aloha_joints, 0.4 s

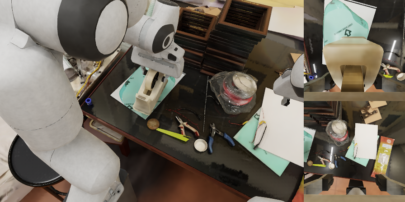R joints 0 -39 -1 -158 1 120 45, 333 -258 318, 1 2 -100, -1 -100 -2, 78. L joints -14 4 5 -142 0 130 40, 413 203 157, -27 5 -96, -7 -100 -3, 68. Camera -98 22 833, 50 19 -85, 35 -94 0
[-0.236, 0.077, 0.095, -2.473, 0.007, 2.273, 0.705, 0.87, 0.004, -0.673, -0.009, -2.759, 0.018, 2.100, 0.787, 0.99]

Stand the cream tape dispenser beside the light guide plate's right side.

[-0.278, 0.239, 0.035, -2.256, -0.015, 2.212, 0.779, 0.35, 0.004, -0.673, -0.009, -2.759, 0.018, 2.100, 0.787, 0.99]
